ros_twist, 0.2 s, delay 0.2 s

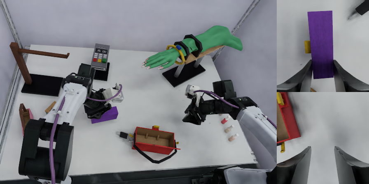R 270 -190 138, 32 63 -71, 88 -47 -2, 42. L 305 178 104, 12 -56 -82, -98 -18 -2, 36. Camera -118 200 859, 56 -21 -80, -11 -98 18

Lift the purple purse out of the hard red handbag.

right_twist: {linear: {x: 0.063, y: 0.120, z: -0.046}, angular: {x: 0.30, y: -0.08, z: 0.33}}
right_gripper: {position: 0.047}
left_twist: {linear: {x: 0.000, y: 0.002, z: -0.008}, angular: {x: 0.01, y: 0.01, z: -0.01}}
left_gripper: {position: 0.000}
